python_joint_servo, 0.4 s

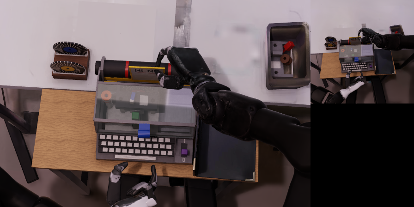R joints -100 -29 113 6 74 16 -30, 559 -35 198, 9 83 -56, 99 -4 9, 2, tips -28 98 157, -32 128 171, -34 100 113, -51 109 108, -70 116 101. L joints -64 35 -106 -43 128 -6 -56, 336 11 138, 100 -2 -3, -3 -96 -26, 55, tips -11 99 154, -11 178 147, 8 124 97, 22 122 94, 44 125 93. Camera 157 -28 1267, 28 -1 -96, -2 -100 0
right.servo_j([-1.744, -0.510, 1.967, 0.111, 1.291, 0.286, -0.522])
right.gripper.move(0.002)
right.move_thumb(-0.028, 0.098, 0.157)
right.move_index(-0.032, 0.128, 0.171)
right.move_middle(-0.034, 0.100, 0.113)
right.move_ring(-0.051, 0.109, 0.108)
right.move_little(-0.070, 0.116, 0.101)
left.servo_j([-1.109, 0.604, -1.857, -0.752, 2.234, -0.108, -0.969])
left.gripper.move(0.055)
left.move_thumb(-0.011, 0.099, 0.154)
left.move_index(-0.011, 0.178, 0.147)
left.move_middle(0.008, 0.124, 0.097)
left.move_ring(0.022, 0.122, 0.094)
left.move_little(0.044, 0.125, 0.093)

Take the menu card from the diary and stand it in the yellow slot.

right.servo_j([-1.743, -0.467, 2.046, 0.196, 1.346, 0.216, -0.453])
right.gripper.move(0.000)
right.move_thumb(-0.028, 0.097, 0.158)
left.gripper.move(0.059)
